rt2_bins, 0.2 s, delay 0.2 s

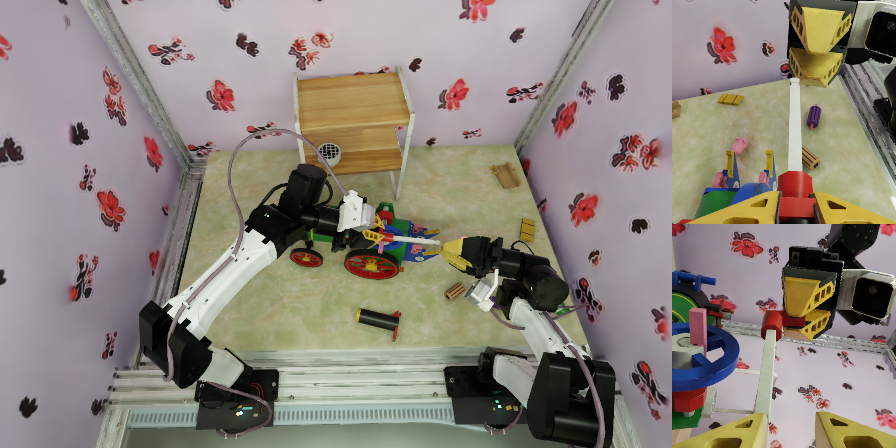R 207 -174 309, 24 97 8, -22 -2 98, 19. L 239 -34 328, -6 -94 -33, -98 12 -17, 14. Camera -129 44 961, 53 1 -85, -1 -100 -2

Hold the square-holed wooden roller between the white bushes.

0 128 128 128 128 128 127 201 129 128 128 128 128 128 255
